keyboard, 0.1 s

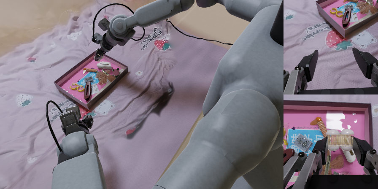R -223 771 841, -44 85 28, 54 0 84, 42. L -247 719 435, -28 67 69, 92 0 38, 60. Camera 858, 0 79 61, 100 0 0

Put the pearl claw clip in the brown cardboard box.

R> a9 f14 w10 i1 e1 j1 x11
